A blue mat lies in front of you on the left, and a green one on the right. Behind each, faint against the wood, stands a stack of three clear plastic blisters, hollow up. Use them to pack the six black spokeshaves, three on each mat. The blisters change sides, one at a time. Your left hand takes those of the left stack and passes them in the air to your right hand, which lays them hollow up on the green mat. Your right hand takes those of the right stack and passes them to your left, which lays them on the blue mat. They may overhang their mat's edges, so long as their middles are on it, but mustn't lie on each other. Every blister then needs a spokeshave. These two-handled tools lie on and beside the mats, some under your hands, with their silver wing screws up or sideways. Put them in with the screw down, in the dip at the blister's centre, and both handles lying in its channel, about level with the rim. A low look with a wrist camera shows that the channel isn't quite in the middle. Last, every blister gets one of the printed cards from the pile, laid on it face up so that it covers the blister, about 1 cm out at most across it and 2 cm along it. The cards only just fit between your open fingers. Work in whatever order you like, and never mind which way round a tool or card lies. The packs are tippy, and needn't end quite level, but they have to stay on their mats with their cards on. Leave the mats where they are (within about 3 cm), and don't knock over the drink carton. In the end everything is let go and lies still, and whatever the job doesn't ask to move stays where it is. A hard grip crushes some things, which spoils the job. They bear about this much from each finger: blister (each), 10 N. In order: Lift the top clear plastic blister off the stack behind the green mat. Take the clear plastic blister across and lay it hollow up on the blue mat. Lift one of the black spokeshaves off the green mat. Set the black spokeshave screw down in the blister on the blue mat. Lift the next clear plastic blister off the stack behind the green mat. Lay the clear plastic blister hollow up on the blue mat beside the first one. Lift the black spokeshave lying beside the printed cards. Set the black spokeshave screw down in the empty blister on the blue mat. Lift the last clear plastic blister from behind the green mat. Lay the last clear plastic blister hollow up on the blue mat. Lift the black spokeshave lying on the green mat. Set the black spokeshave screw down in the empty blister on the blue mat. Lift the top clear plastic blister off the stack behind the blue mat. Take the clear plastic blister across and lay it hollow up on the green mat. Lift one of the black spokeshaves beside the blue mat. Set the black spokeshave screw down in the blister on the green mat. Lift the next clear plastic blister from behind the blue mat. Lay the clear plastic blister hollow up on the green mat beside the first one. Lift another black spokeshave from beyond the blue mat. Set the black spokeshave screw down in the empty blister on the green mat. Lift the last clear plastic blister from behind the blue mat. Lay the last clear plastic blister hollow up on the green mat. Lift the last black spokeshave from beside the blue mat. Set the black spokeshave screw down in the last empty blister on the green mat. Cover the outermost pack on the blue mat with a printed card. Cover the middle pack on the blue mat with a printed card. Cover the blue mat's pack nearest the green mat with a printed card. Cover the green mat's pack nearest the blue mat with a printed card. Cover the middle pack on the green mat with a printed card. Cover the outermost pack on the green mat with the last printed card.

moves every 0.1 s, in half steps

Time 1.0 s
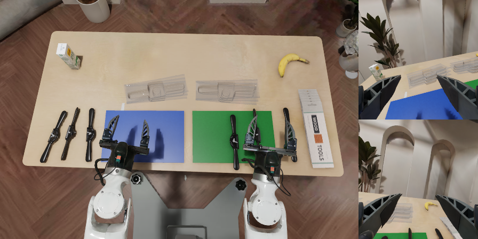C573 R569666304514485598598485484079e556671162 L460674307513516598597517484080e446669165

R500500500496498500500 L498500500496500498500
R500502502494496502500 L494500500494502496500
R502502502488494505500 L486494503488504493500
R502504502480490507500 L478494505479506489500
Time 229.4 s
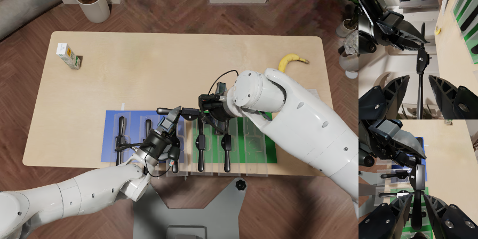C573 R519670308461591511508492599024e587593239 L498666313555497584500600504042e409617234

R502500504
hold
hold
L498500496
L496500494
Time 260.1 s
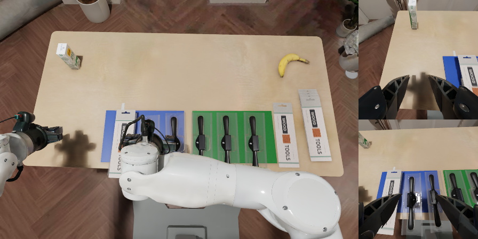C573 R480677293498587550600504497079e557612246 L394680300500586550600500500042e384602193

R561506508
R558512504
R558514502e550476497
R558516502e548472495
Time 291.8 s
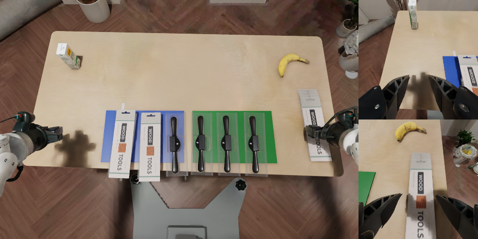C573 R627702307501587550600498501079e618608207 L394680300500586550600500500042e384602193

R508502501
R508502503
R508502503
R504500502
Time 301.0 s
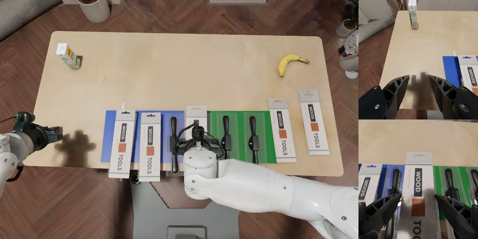C573 R513693293502586550600498499074e583618239 L394680300500586550600500500042e384602193

R456510499e461496517
R450512499500496500500e455496519
R448508503502494498500
R450508503
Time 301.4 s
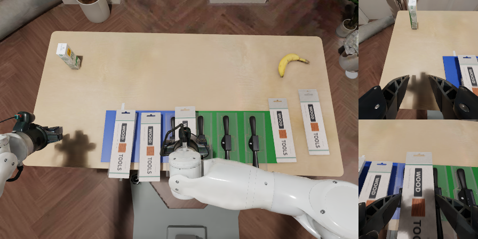C573 R503695293501586550600497502074e575618242 L394680300500586550600500500042e384602193

R468506500500498500500
R476514498500496500500
R476520502
R480518497
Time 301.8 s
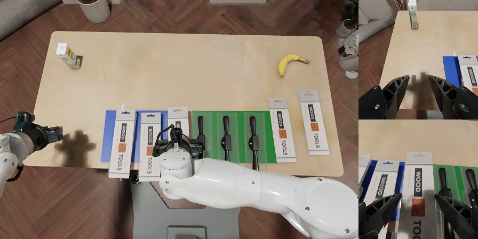C573 R498698293500586551600497504074e570619243 L394680300500586550600500500042e384602193

R488516499e484496505
R494518500e488494505
R496512504
R498510502
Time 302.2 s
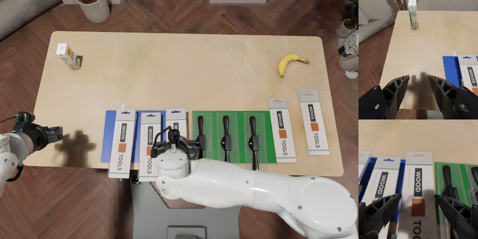C573 R496700293500586551600497504074e568619243 L394680300500586550600500500042e384602193

R500512502
R500514500
R500514500
R500512498
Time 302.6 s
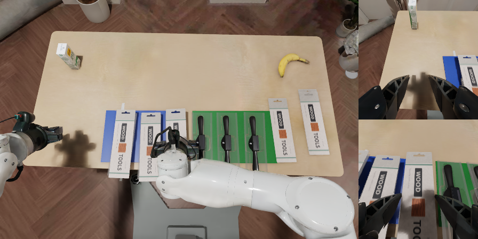C573 R496703293500586551600497504074e567620243 L394680300500586550600500500042e384602193

R500512498
R500508500
R500504500
hold
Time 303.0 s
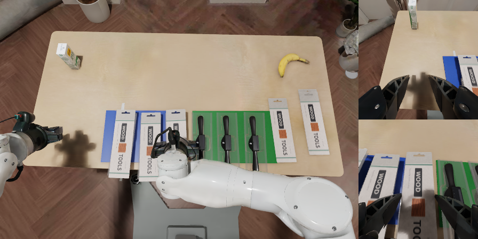C573 R496704293500586551600497504074e567620243 L394680300500586550600500500042e384602193

hold
R500502500500500500514
R500502500500500500506
R500502500500500500505
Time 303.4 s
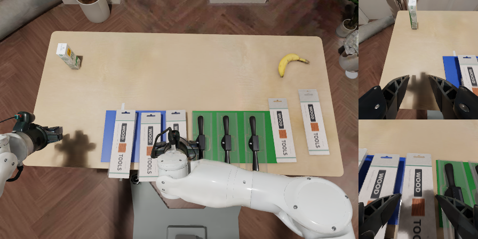C573 R496704293500586551600497504078e567621243 L394680300500586550600500500042e384602193

hold
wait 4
R500492500
R500484500
R510462501
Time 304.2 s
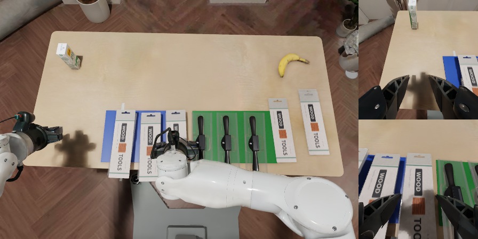C573 R496702292500586550600497504079e568620243 L394680300500586550600500500042e384602193

R520446507
R543430513
R561424514
R581422519
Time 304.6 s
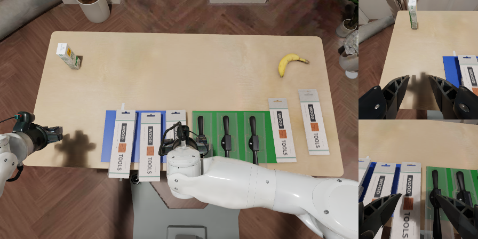C573 R505690293500587550600497505079e577613242 L394680300500586550600500500042e384602193

R593422520
R587436518
R575450517
R555466511
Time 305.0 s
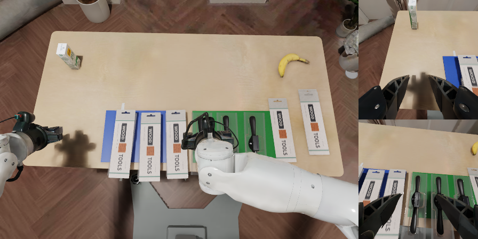C573 R521680296500587550600497504079e591606236 L394680300500586550600500500042e384602193

R553480511
R557492508500502502500
R563504510
R561514508
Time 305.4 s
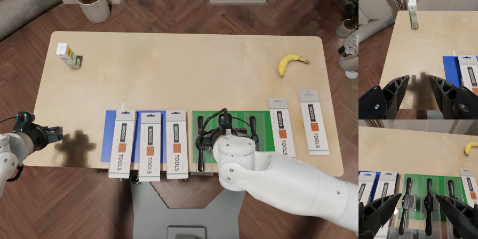C573 R532679298500586551600498504079e599605231 L394680300500586550600500500042e384602193

R559518506
R558522504
R558522504
R560522504
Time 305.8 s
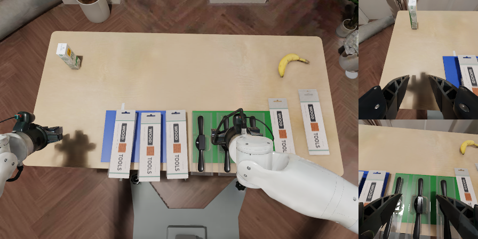C573 R542683299499586551600498504079e605606226 L394680300500586550600500500042e384602193

R561520506
R561522506
R561522506e526514468
R560522504e524514468
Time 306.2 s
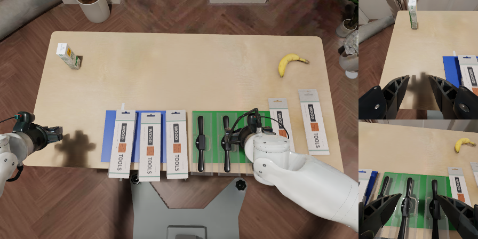C573 R553687301500586551600498504079e609607221 L394680300500586550600500500042e384602193

R558522504498504502500
R561520506
R563522506
R560522504
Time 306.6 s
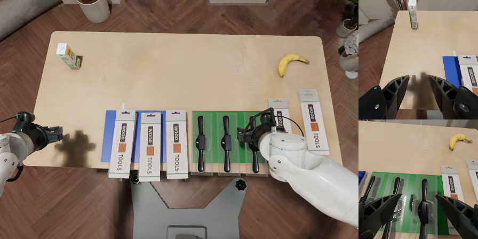C573 R564691302499586551600499503079e613608216 L394680300500586550600500500042e384602193

R560522504
R560522504
R562522504
R560522504
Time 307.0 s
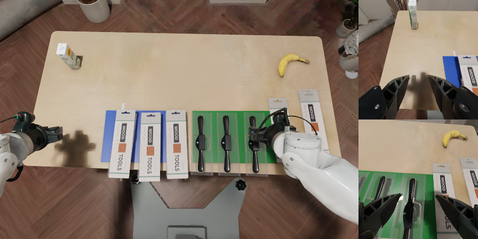C573 R575696304499586551600499503079e615608212 L394680300500586550600500500042e384602193

R560522504
R560522504e509514481
R558520502e507514484
R550520501498504502500
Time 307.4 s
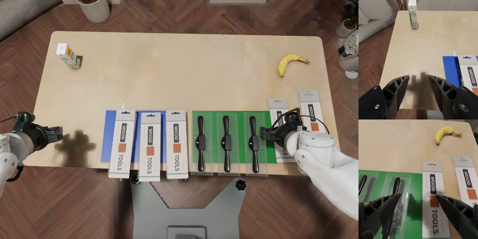C573 R586700305499586550600499503079e616610210 L394680300500586550600500500042e384602193

R536514502
R532510502
R528510500
R528508498
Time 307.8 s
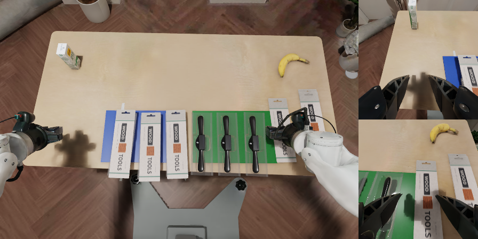C573 R591702306499586550600500503079e616610209 L394680300500586550600500500042e384602193

R518506499
R514504499
R514506499
R512504499
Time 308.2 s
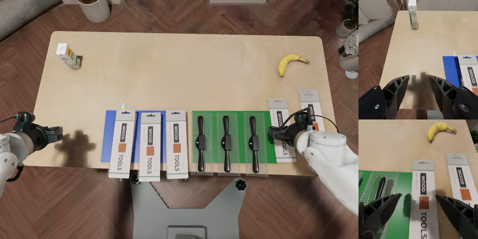C573 R593703306499587550600500502079e616611209 L394680300500586550600500500042e384602193

R512504499
R512504499
R514504499
R514504499
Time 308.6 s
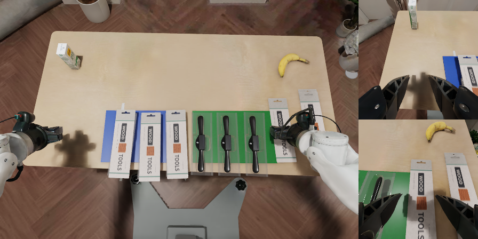C573 R595703307499586550600500502079e616611209 L394680300500586550600500500042e384602193

R510504497
R506502498
R504500498
hold
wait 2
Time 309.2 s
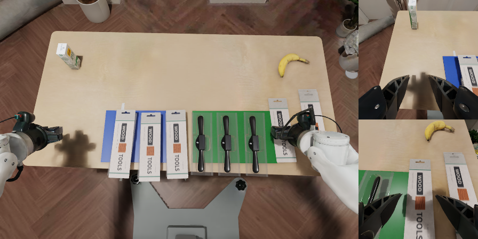C573 R596704306499587550600499502079e617611209 L394680300500586550600500500042e384602193

hold
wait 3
R500504502
R500508502500500502500
R500518506500500504500
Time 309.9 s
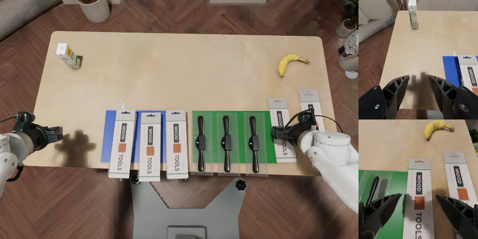C573 R597704307499587550600500502079e616611209 L394680300500586550600500500042e384602193

R502524506500500506500
R502526504
R502524504498500502500
R498518504
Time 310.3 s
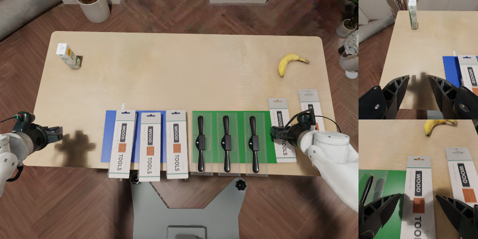C573 R597709308496587550600503502079e615613210 L394680300500586550600500500042e384602193

R498514502
R498514500
R498514500
R498512500
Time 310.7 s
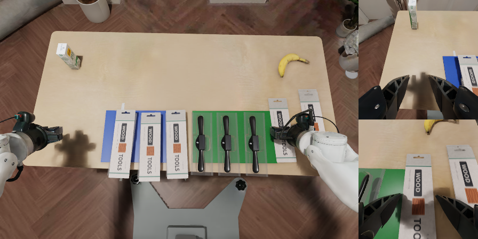C573 R598711308496587549600503502079e615614211 L394680300500586550600500500042e384602193

R498512500
R498512500
R498508500
R496504502
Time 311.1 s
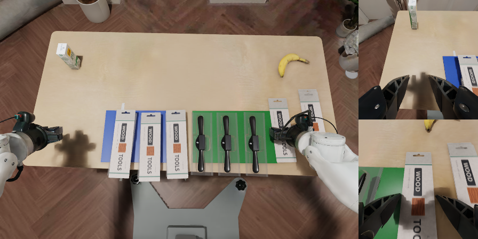C573 R598712307496587549600503502079e614614212 L394680300500586550600500500042e384602193

R496502502
hold
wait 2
R498502500500500502488
R500502500500500502488
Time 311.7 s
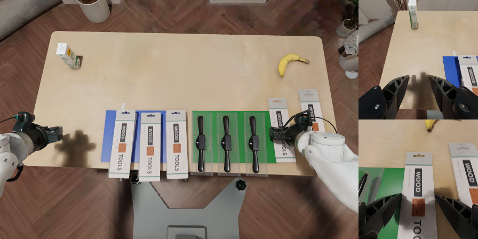C573 R597712308495587550600504502074e614614212 L394680300500586550600500500042e384602193

R502502500500500500493
R502500500500500500494
R500500498500500500494
R500500498
R500500500500500500504
R500500500500500500490
R500500498
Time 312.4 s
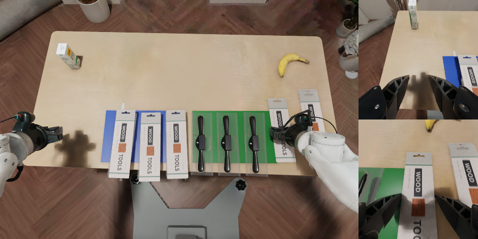C573 R597712308496587550600504502073e614614212 L394680300500586550600500500042e384602193

R500500498500500500504
R500496500
R500492500
R498474500
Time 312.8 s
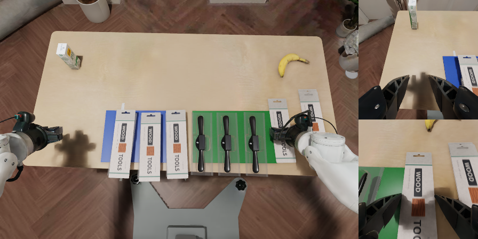C573 R597712307496587549600504502073e615614211 L394680300500586550600500500042e384602193

R496454500
R476432502
R458420499
R433422494504500500500
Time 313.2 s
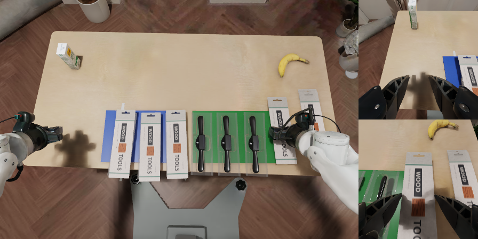C573 R591701305497587549600503501073e617610209 L394680300500586550600500500042e384602193

R421428491
R417446487
R425460489502500500500
R454478495e496510504
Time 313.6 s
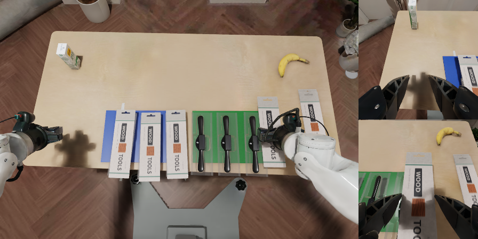C573 R578692302498587549600502500073e617609209 L394680300500586550600500500042e384602193

R452486497e494514506
R449500487
R433502486500500500500
R435500488
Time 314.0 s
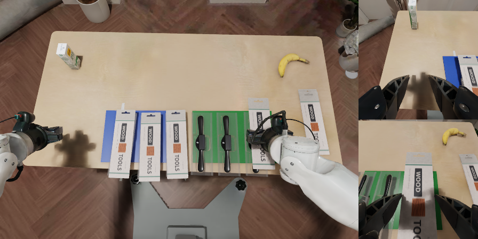C573 R568692299500587549600501499073e615611211 L394680300500586550600500500042e384602193

R433498488
R437498488
R435498488502498500500
R435500488
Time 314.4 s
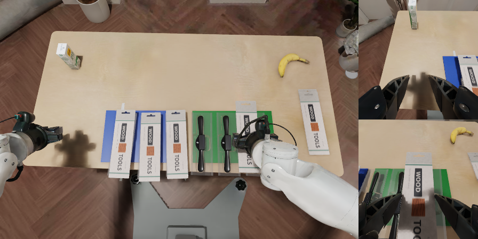C573 R557693297500587550600500499073e612613216 L394680300500586550600500500042e384602193

R437500486500500500500
R445500487e479522521
R457498493e485520513
R466500494
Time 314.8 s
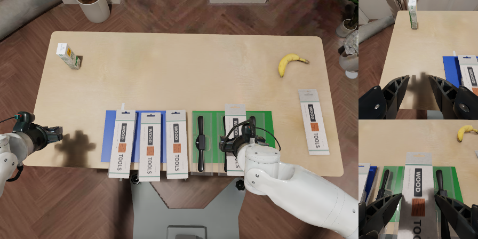C573 R548693294501587549600500498073e608616219 L394680300500586550600500500042e384602193

R470498496
R470496496
R480496497
R484496499
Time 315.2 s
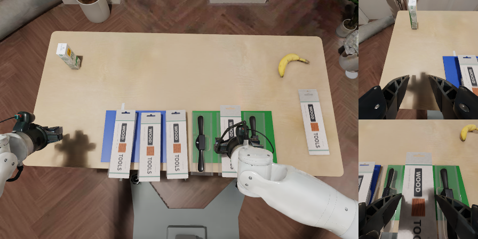C573 R544693293501587549600500498073e607617221 L394680300500586550600500500042e384602193

R484496499
R484496499
R486496499
R486496501
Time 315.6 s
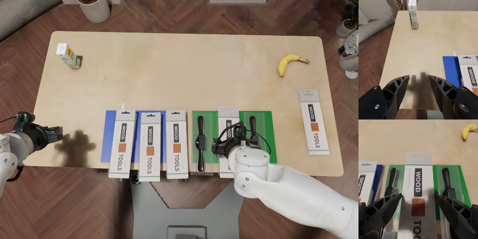C573 R542693293501587549600500498073e606618222 L394680300500586550600500500042e384602193

R484496499
R484496499502500500500
R488496501
R492496501
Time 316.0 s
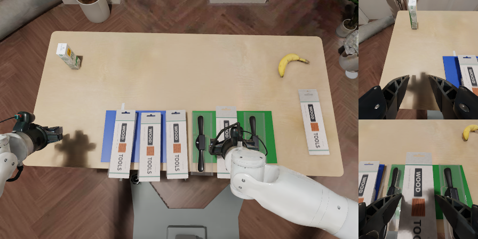C573 R540693292501587550600500498073e605618223 L394680300500586550600500500042e384602193

R496496502
R498496502
R498496502
R498496502
R498498502
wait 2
R492498501
R488500501
R476502502
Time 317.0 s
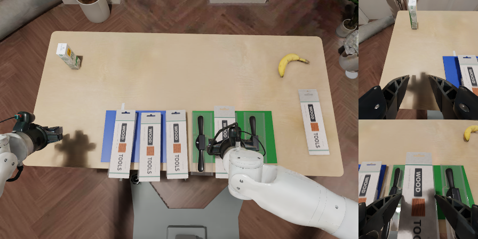C573 R538693293501586550600500499073e603619224 L394680300500586550600500500042e384602193

R468504500500502500500
R456508499
R448510499500502500500
R444510498
